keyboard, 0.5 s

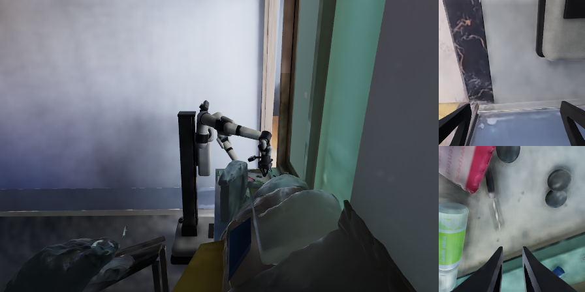R 280 767 1593, 1 100 -1, 44 0 90, 18. L 207 1236 2227, -1 100 -1, -100 -1 2, 89. Base. Camera 815, 0 34 94, 100 0 0

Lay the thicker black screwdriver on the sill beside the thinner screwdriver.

R> a19 f4 s5 q6 j1 x1
